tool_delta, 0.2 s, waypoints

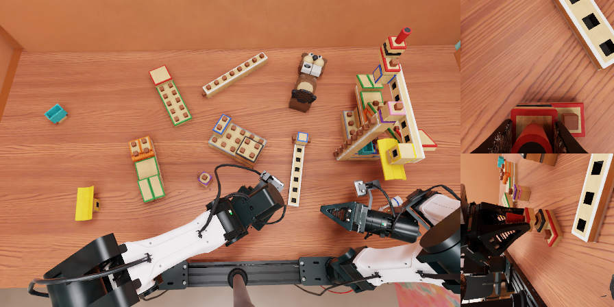R 252 701 96, -90 33 29, 38 92 11, 96. L 80 736 128, 36 86 37, 75 -2 -66, 30. Camera 796, 0 94 34, 100 0 0

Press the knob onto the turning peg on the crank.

R500500500500500500500 L498500501501499499470
